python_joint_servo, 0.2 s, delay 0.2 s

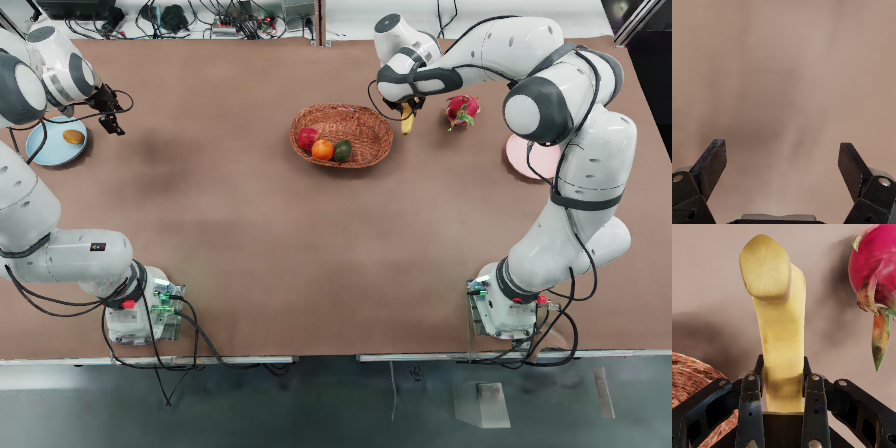R joints 19 30 11 -101 -25 117 59, 556 -286 113, -5 -34 -94, -24 -91 34, 33. L joints 1 17 12 -127 -10 145 -83, 538 658 94, 0 -3 -100, 97 25 0, 85. Camera -233 -20 1101, 37 -2 -93, -2 -100 1
right.servo_j([0.329, 0.523, 0.193, -1.760, -0.435, 2.040, 1.025])
right.gripper.move(0.033)
left.servo_j([0.020, 0.305, 0.208, -2.209, -0.170, 2.532, -1.451])
left.gripper.move(0.085)

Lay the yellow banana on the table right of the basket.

right.servo_j([0.326, 0.622, 0.163, -1.711, -0.501, 1.993, 0.983])
right.gripper.move(0.000)
left.servo_j([-0.102, 0.201, 0.187, -2.327, -0.078, 2.558, -1.617])
